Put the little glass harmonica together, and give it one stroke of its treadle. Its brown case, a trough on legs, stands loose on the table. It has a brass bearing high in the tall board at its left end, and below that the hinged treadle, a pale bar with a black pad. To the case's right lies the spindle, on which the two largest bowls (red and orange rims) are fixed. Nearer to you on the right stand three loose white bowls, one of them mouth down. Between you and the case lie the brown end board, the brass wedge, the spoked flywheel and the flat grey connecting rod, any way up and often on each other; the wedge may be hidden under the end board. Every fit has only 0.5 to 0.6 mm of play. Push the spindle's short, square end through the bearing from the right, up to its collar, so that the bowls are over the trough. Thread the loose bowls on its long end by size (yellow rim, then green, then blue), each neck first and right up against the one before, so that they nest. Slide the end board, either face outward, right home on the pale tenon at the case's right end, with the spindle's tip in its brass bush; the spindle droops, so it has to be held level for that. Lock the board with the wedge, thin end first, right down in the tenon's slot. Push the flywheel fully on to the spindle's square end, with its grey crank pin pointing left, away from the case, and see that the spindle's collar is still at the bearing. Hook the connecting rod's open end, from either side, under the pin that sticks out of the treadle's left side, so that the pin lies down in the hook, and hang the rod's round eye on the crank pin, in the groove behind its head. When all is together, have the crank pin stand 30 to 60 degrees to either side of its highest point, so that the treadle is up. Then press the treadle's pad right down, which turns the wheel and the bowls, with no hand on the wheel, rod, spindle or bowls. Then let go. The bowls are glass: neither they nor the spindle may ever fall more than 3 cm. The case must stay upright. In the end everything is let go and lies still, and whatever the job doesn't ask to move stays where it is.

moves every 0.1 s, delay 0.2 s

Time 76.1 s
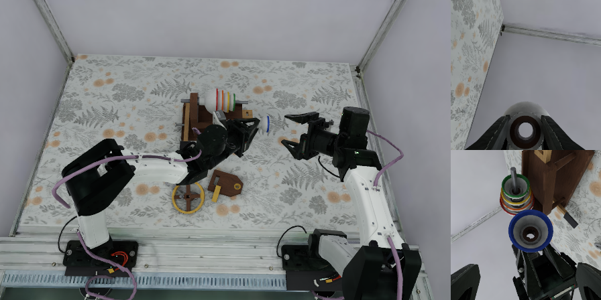C560 R540680372431542560500582443070 L524687381571514569501402519024

hold
R492507507499499500500
R485512513
R484513516500499501500
R488511518
R492504519504502501500
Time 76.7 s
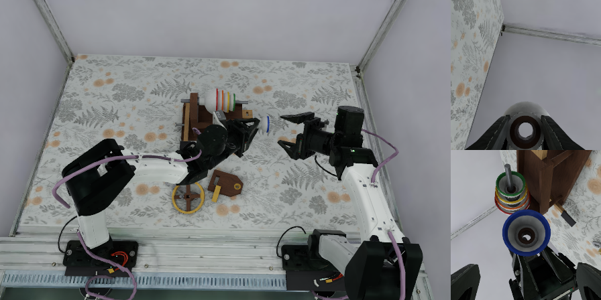C560 R535684373429544555502580440070 L524688381571515569501402520024

R492501518504502501500
R493501516504501501500
R494500513503502500500
R495500512504502500500
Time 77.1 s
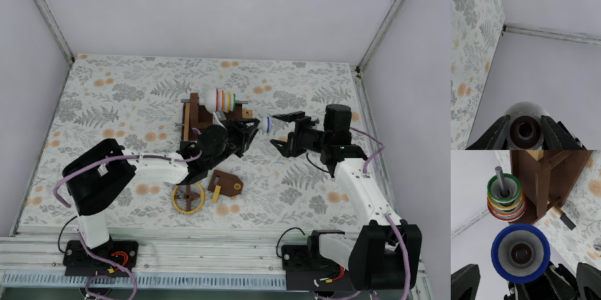C560 R532687377429543555501580440070 L525688381571515569501402520024

R495499511503502500500
R496499511503502500500
R496500510503502500500
R497499509503502500500
